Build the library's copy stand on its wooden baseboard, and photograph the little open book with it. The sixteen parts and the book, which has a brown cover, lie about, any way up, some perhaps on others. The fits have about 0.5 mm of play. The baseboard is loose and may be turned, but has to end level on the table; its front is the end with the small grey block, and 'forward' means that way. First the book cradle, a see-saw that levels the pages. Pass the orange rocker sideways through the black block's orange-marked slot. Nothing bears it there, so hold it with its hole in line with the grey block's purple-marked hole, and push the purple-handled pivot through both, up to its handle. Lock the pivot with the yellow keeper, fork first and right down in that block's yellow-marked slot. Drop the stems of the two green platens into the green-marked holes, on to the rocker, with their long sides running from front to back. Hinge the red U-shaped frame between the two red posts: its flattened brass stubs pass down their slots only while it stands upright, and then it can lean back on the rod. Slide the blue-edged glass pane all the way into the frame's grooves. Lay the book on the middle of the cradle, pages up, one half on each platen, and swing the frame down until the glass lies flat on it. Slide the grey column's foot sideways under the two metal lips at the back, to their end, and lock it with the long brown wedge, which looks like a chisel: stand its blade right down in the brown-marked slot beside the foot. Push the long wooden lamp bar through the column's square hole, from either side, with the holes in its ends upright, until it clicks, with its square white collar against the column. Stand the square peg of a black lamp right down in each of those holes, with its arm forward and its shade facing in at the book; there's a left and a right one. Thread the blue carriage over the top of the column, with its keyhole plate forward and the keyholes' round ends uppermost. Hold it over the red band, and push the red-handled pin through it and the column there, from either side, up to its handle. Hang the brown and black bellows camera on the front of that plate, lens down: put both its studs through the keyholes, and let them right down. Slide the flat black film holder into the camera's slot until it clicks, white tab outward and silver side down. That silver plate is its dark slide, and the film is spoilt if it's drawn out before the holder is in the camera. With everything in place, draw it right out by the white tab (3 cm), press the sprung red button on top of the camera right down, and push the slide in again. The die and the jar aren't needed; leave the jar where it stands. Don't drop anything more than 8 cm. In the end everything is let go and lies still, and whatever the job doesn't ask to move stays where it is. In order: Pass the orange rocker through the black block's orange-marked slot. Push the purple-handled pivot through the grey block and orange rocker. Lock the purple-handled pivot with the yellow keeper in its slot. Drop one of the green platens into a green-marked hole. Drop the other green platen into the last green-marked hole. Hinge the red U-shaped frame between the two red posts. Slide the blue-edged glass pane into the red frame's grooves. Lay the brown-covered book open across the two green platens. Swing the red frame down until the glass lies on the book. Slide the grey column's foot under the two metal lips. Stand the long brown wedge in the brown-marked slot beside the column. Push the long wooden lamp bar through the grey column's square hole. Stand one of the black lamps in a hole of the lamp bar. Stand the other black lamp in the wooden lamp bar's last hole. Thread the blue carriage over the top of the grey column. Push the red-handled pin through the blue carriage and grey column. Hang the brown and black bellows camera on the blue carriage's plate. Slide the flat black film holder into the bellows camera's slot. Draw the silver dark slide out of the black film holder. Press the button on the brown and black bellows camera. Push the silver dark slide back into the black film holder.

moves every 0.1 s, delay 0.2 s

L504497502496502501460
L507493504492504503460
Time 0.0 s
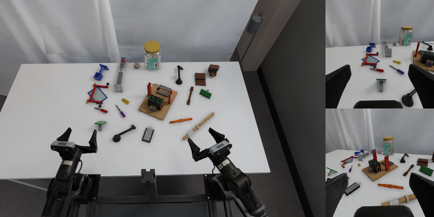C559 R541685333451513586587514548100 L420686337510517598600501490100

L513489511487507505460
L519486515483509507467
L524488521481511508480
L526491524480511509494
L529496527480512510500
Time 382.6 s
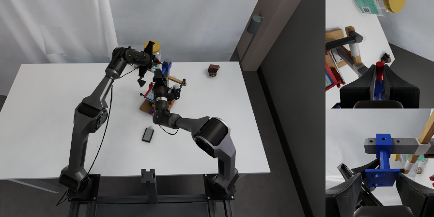C559 R501676404494500600499600500055 L497679422554567550534428560012

L514499492
L514499492
L514499492
L514499492
L514499492
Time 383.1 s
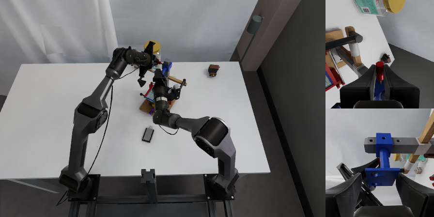C559 R501676404494500600499600500055 L497679422554567551534427560012

L514499492
L513499492
L511500493
L509500494
L506500495
L504500497
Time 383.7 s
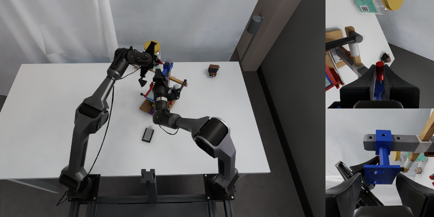C559 R501676404494500600499600500055 L499678422554567551535427559012

L502500498
L502501498
L501500499
L499501500
L496501502
L494501504500501500490
L493500504
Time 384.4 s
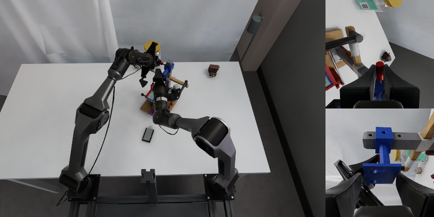C559 R501676404494500600499600500055 L500678421554567550535427559012

L493500504
L494499504
L494499504
L494499504
L494499504
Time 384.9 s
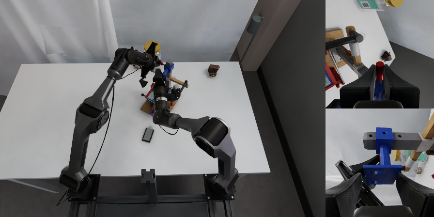C559 R501676404494500600499600500055 L500679421555567549535428560012

L494499504
L494499504
L495499503
L496499503
L500498501
L503496499501499499490
L505496498
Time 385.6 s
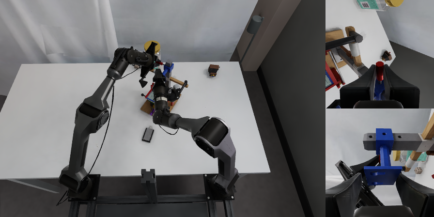C559 R501676404494500600499600500055 L499679421555567549535428559012

L506495497
L508494495502500499490
L510496494
L512499494501500500490
L512499494
L511499493
L510499494
L510499494
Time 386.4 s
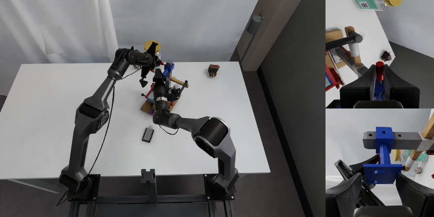C559 R501676404494500600499600500055 L500678421555567550536427558012

L510499494
L510499494
L509499494
L508500495
L507500495
L507500495
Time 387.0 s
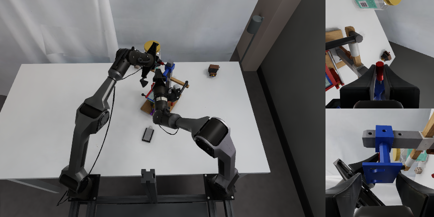C559 R501676404494500600499600500055 L501678421555567550536427558012

L507500495
L504500497
L502500498
L499501499500501500490
L497501501
L495500502500502500490
L496500501
L497500501
L498499500
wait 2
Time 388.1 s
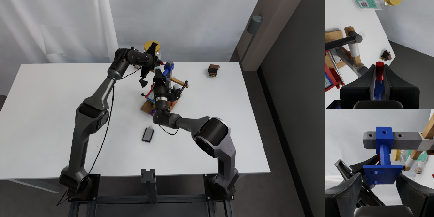C559 R501676404494500600499600500055 L500679421556567549536427558012

L498499500
hold
hold
hold
L503500498
L506500497
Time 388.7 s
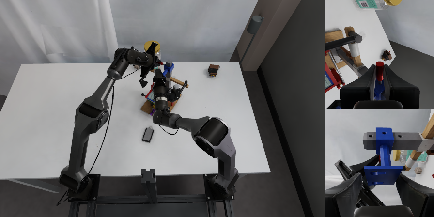C559 R501676404494500600499600500055 L500679421556567549536427558012

L508500495
L509500495
L511500494
L513500492
L513499492
L513499491
L512499492
L510500493
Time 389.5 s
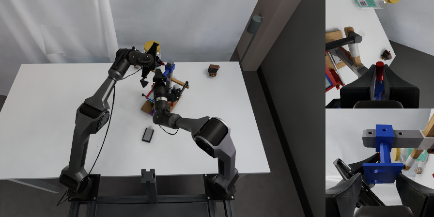C559 R501676404494500600499600500055 L501678420556567550537427557012

L509500494
L508500494
L508500495
L508500495
L507500495
L506500496
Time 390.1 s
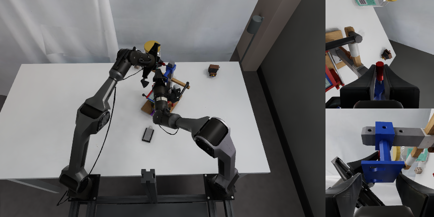C559 R501676404494500600499600500055 L502678420555567550538427557012

L506500496
L505500497
L505500497
L504501498
L503501498
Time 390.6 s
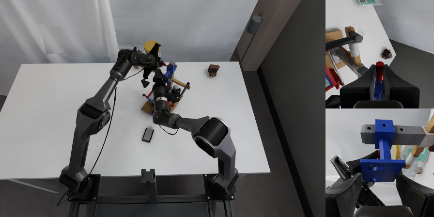C559 R501676404494500600499600500055 L503678419555567549538427557012

L503500498
L502501499
L502501499
L502501499
L502501499
L499501501
L496501502
L494501504500501500490
L492501505
L491500505
L493500504
L493500504
L494499504
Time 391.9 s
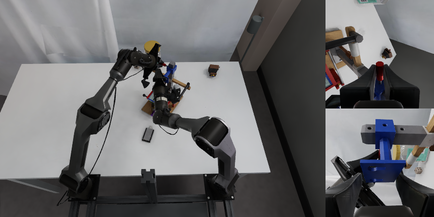C559 R501676404494500600499600500055 L503678419556567549537427557012

L494499504
L494499504
L495499503
L496499503
L496499503
L497499502
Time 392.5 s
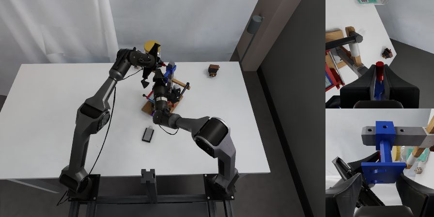C559 R501676404494500600499600500055 L502679419556567548538427557012

L497499502
L497499502
L498499502
L498499502501500500516
L498499502501500500516
L498499502500499500511
L497507503
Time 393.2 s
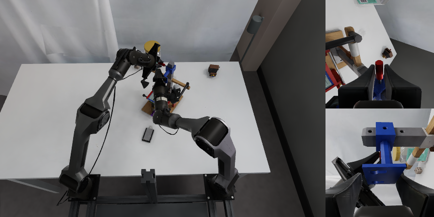C559 R501676404494500600499600500055 L502677419557566548539426556020

L497514503497498501500
L497515503497498501500
L497513503497498501500
L498510503
L495505501
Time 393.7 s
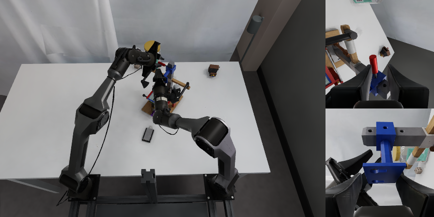C559 R501676404494500600499600500055 L503675419558565549538426555026

L492501499
L489493495
L486481491
L484474489
L484472488502500500500
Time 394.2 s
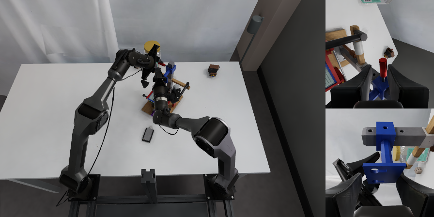C559 R501676404494500600499600500055 L501679417556568547538428558026

L490480491
L495488494
L497495496
L497498496
L497498497
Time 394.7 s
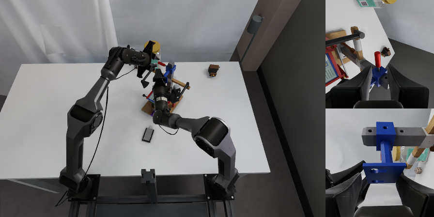C559 R501676404494500600499600500055 L497671415556567549537427557026

L497498497
L498497498
L499497498
L500498499
hold
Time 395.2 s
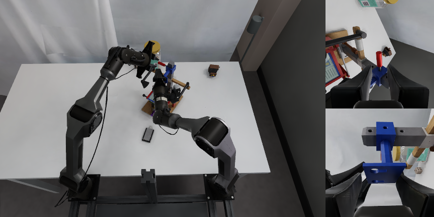C559 R501676404494500600499600500055 L496671414556567548538427557026

hold
R501500495 L499495503499501495474
R501500490 L498491507497501491474
R502500482 L497492511494502485489
R503499477 L498496514492503481500
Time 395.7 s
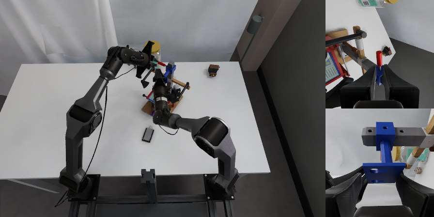C559 R501676403494500600500600500055 L496670414558567547537427558006

R503499475 L499506516490504479500
R504499474 L499511517489504478500
R503499483 L499515517490504477500
R503499491 L498517517490504477500
R502499497 L499520515492504480500
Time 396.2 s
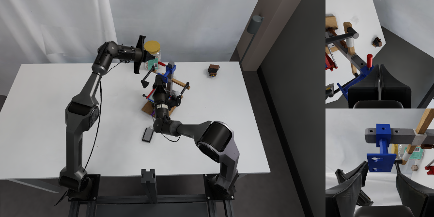C559 R501676394494500600500600500055 L494669420575553539518427566000

R502499498 L501524511493503483500
R502499499 L502523508494502487500
R502499499 L502520507495501490500
R502499499 L502514506497500493500
L504510502498500495500
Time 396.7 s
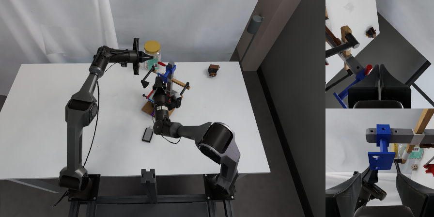C559 R501676393494499600500600501055 L493675425587537532502431572000

L507508500498500497500
L508506499
L508504499
L510503498
L510501497
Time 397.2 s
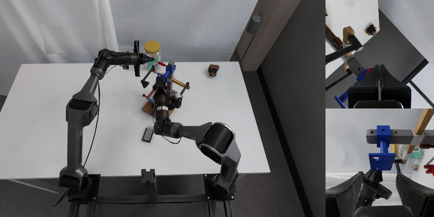C559 R502676393494499600499600501055 L494678425589533531500432574000

L508498498
L505498499
L504498500
L504499501
L504499501
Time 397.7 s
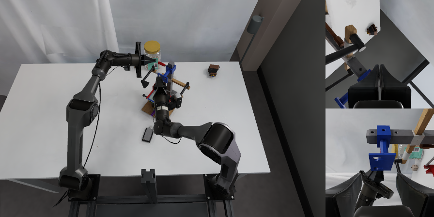C559 R502676393494499600499600501055 L495679424589534531500433574000

L503499500
L502500500
hold
hold
hold
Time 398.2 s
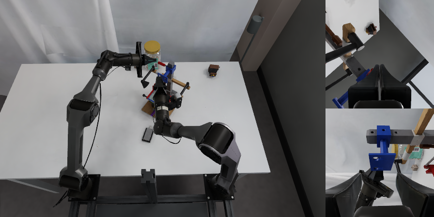C559 R502676393494499600499600501055 L496679424589533531499433574000

L503502499500500498500
L505503499500500497500
L506503498500500496500
L507502498500500496500
L506501497500500497500
L505499496
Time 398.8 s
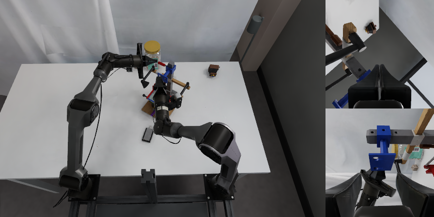C559 R502676393494499600499600501055 L498680424590530531496433574000

L504498495
L503497495
L504497495
L505498496
L507498495
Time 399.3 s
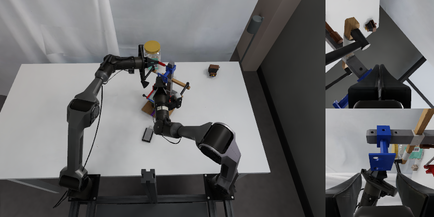C559 R502676393494499600499600501055 L500680422591528532495433574000

L509498493
L510499492
L510499492
L510499491
L510499491500503500500
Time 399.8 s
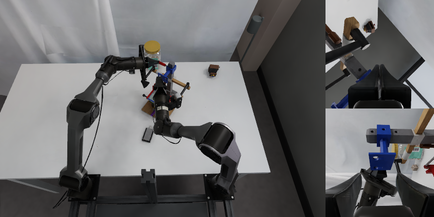C559 R502676393494499600499600501055 L500680423590528534493433574000

L510499491500504500500
L509499491500504500500
L509499491500504499500
L510499491500504499500
L509499491499504500500
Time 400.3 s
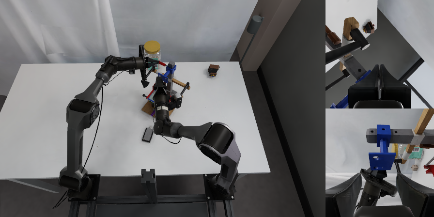C559 R502676393494499600499600501055 L500680423589528535493432573000

L506500493499503500500
hold
L498500500
L498500501
L498500500
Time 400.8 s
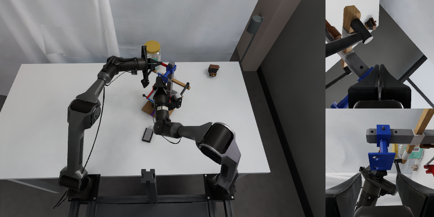C559 R502676393494499600499600501055 L503680420590528532495432573000

hold
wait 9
R506495492 L492500506
R513490483500500498500 L485501511
R521487475499500496500 L478499510
R526487472499500495500 L473500508500498500500
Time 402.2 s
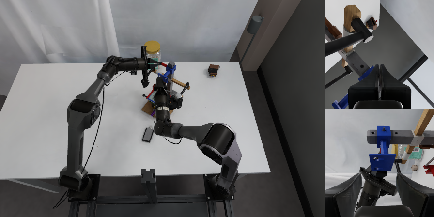C559 R503675391494500600499600500055 L503679420591528531496432573000

R526489474499499495500 L472502507
R531496486499498489500 L476493503506497505500
R535501496498498483500 L480484499512498508500
R528504502498497484500 L485483499512498508500
R525509507497496481500 L488481497515498510500
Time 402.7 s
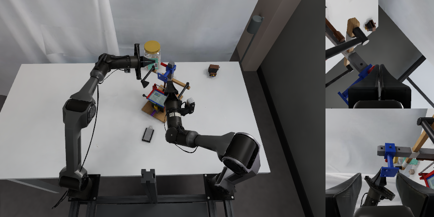C559 R515670382494501600507600500055 L494677421590529532497431572000

R526513510497495479500 L489481497517497512500
R529519512495495476500 L488479496520497514500
R530522512494495474500 L487477497521496514500
R529524512493495474500 L489480497521495515500
R528526512492495474500 L491483497521494515500
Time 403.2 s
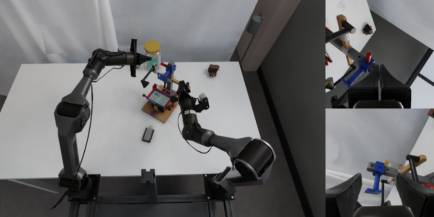C559 R530673385493507599534594496055 L490667417586534537509417555000

R527526513492496474500 L494487497520493515500
R526526514492496474500 L495490497520492515500
R526527517491496475500 L496492497521491515500
R526531519490496474500 L497492497521490515500
R526531522491496475500 L497492496521491514500
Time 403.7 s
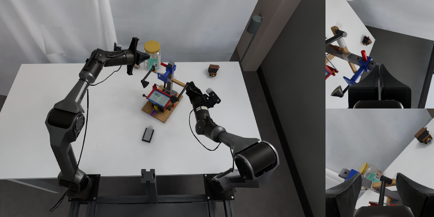C559 R543682390494519598563577489055 L489659412577539550526409532000

R525528525492497476500 L497492495521491514500
R517519520494497483500 L496494498516493510500
R517519521494497483500 L496494498516493509500
R520521524494497483500 L496493496517493509500
R519521523494497484500 L496493496516494508500
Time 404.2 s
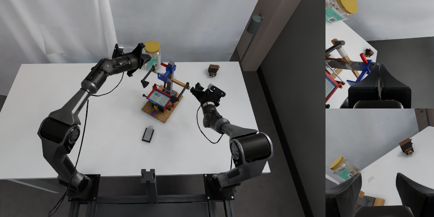C559 R554692398499530595583553484055 L490656408566538565540409513000

R520522524494497484500 L496490494517494507500
R521524526494497484500 L496489492518495507500
R522524526494497484500 L497489492518495507500
R524526526494497484500 L497489491518495507500
R525526527494496485500 L497489490517495506500
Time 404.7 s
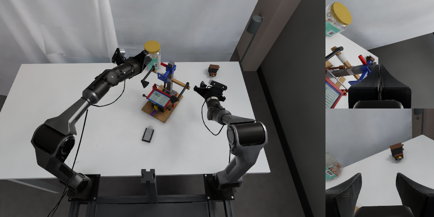C559 R563700407503536593593533484055 L490653403560531574549413496000

R524526527494496486500 L497489490517495506500
R523526528494497487500 L498487487518496505500
R523527529494497488500 L499485483520496505500
R522526528494497489500 L499484482520497504500
R518525532495498492500 L501484480520498502500
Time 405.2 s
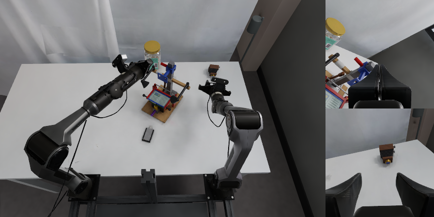C559 R573709418508541591598514486055 L492649396556520580557420480000

R514524536496498494500 L502484478519499501500
R511523536497499495500 L502484477519499501500
R510523535498499496500 L505485472520500500500
R510523534498499497500 L507485467522501500500
R509520527 L506487472519501500500
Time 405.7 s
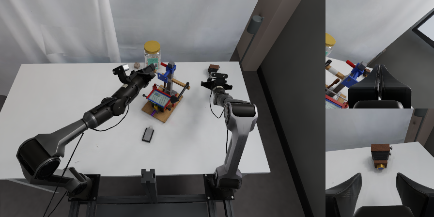C559 R579718431510544589599503488055 L494644385557503582559429462000

R507515519 L510494472516502498500
R504512514 L515502472513503496500
R503510511 L517506471512504495500
R503509508 L511504481509503496500
R502507505 L511509487506502497500
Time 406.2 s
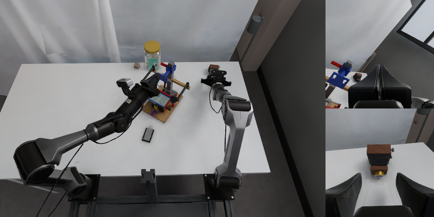C559 R581724440510545589599502488055 L500642372562487577556438445000

R502505503 L511512490503502497500
R502504502 L511514490502502497500
R502504502 L510513492502501497500
R502504502 L508511494502501498500
R502504501 L506509495
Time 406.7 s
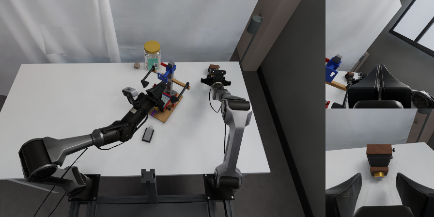C559 R581725441510545589599502488055 L505645365565481573550438439000

R501503500 L504508497502500498500
L504508497
L504508497501500498500
L504508497
L502507499
